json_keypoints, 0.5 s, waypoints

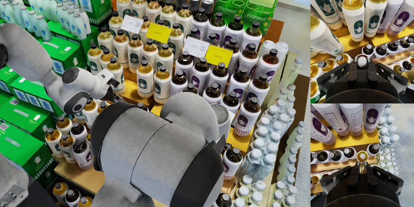R 488 -378 137, 34 -5 -94, -15 -99 0, 13. L 528 102 114, 53 -20 -83, -36 -93 0, 29. Camera -91 -405 996, 58 30 -76, 46 -89 1
{"right": {"points": [448.2, -372.0, 249.5, 491.0, -361.9, 136.7, 486.0, -394.8, 136.7]}, "left": {"points": [465.0, 126.0, 213.6, 519.5, 79.3, 114.4, 536.9, 124.7, 114.5]}}

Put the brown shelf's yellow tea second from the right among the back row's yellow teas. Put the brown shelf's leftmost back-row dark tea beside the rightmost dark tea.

{"right": {"points": [451.7, -371.8, 207.4, 497.2, -342.4, 94.4, 486.5, -413.6, 94.5]}, "left": {"points": [464.8, 125.9, 213.4, 524.5, 92.6, 114.3, 531.7, 111.4, 114.3]}}
